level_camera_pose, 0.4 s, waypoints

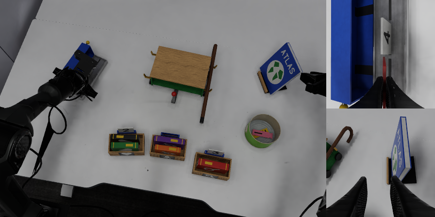R 410 727 400, -36 63 69, 93 27 24, 23. L -281 868 452, -18 88 44, 83 38 -41, 2. Camera 944, 0 92 38, 100 0 0
R602682350464563569593527524023 L430717363482588544583538459002

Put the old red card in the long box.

R603682350464563569593527524023 L430719363482588544583537458000
